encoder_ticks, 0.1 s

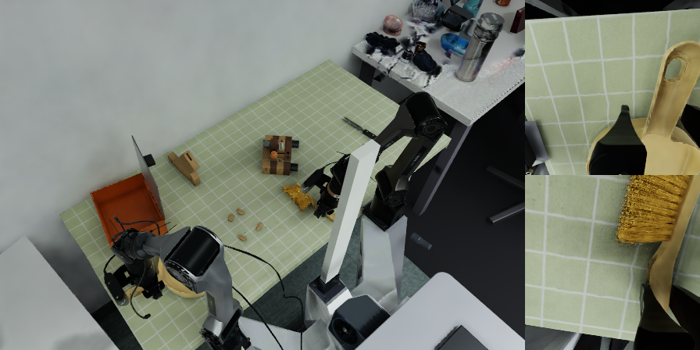R joints 58 79 -17 -18 27 64, 115 -172 18, 16 3 -99, 15 -99 0, 22. L joints 18 90 -43 -1 49 -67, 225 376 57, -2 -1 -100, 100 -6 -1, 57. Camera -321 443 1147, 47 -39 -79, -64 -77 0
2704,2941,1849,1845,2356,2779,22,2249,3069,1553,2033,2601,1290,57

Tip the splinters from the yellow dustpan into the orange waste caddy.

2704,2941,1849,1845,2356,2779,11,2247,3071,1561,2032,2577,1292,57
